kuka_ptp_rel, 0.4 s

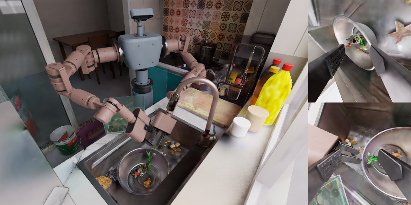R joints -8 63 1 -61 110 62 -16, 549 -185 44, 10 53 -84, 70 -64 -32, 76. L joints 12 101 28 -63 -61 17 80, 519 -154 -43, 32 -67 -67, 14 74 -66, 50. Camera 1101 -463 706, -73 38 -56, 46 89 0

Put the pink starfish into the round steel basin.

R: GRIP(77.0)
L: PTP_REL {A1 0.70, A2 -0.11, A3 0.35, A4 0.03, A5 1.20, A6 1.41, A7 -19.47}
L: GRIP(49.9)
